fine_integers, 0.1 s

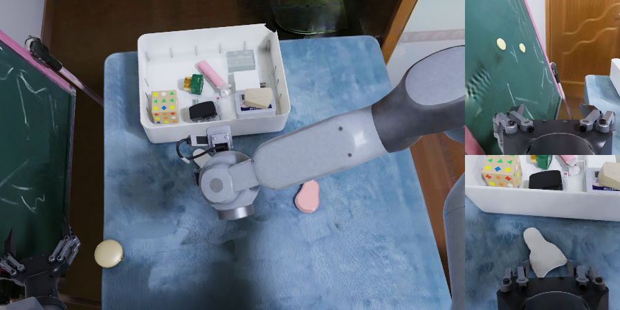R 531 -134 19, 44 -11 -89, -24 -97 0, 60. L 535 219 132, 94 -13 -30, -14 -99 0, 90. Camera 127 22 1016, 39 -19 -90, -44 -90 0
53078,-13371,1899,29781,-3674,7176,5959,53536,21942,13181,24633,-1707,18071,8980

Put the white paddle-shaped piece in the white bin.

53198,-13291,3958,29784,-3693,7179,1872,53536,21941,13181,24633,-1707,18071,8980
